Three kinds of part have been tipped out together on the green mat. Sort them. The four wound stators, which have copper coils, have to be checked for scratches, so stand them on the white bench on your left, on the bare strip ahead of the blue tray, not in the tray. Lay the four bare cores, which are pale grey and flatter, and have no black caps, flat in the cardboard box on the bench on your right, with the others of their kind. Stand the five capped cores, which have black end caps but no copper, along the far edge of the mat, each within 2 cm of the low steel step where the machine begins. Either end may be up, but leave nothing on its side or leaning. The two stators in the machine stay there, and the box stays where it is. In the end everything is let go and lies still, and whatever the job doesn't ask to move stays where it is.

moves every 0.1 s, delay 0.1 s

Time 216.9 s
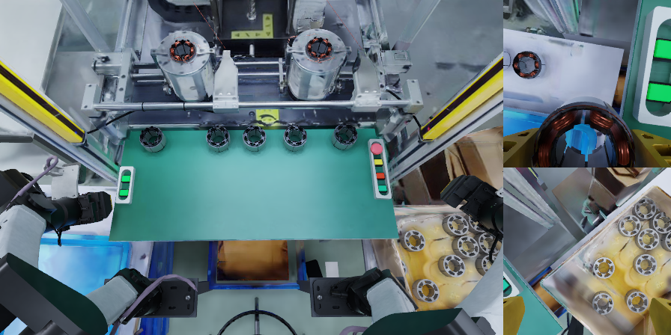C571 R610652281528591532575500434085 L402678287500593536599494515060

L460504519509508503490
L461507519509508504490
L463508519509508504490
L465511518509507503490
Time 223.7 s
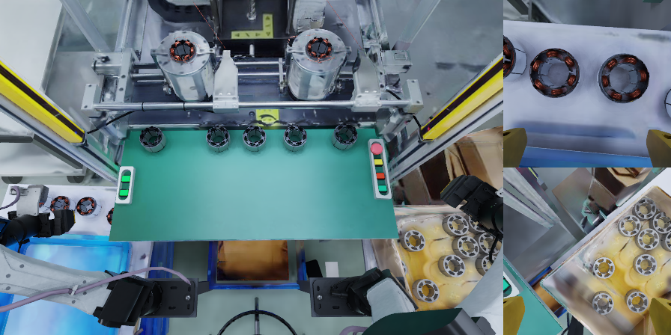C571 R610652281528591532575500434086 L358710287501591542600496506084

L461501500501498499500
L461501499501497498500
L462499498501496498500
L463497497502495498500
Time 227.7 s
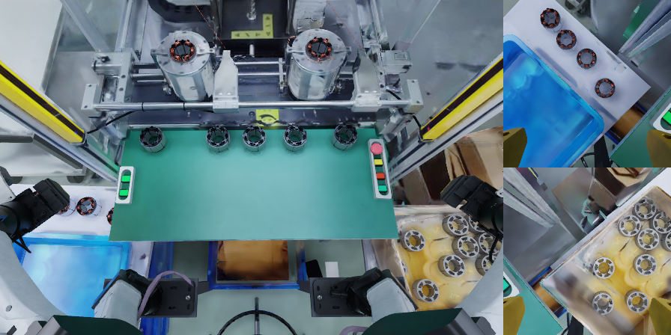C571 R610652281528591532575500434086 L390650278472590534575498567085

hold
hold
hold
hold
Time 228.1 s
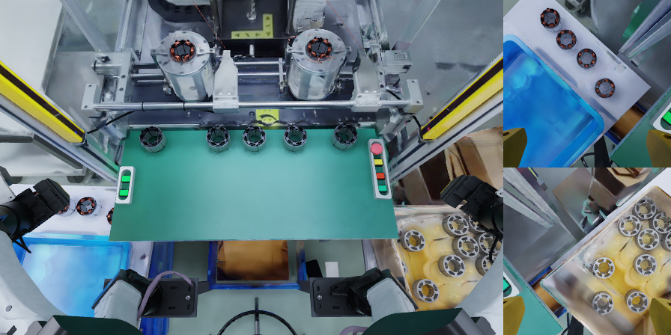C571 R610652281528591532575500434086 L390650278472590534575498567085

done
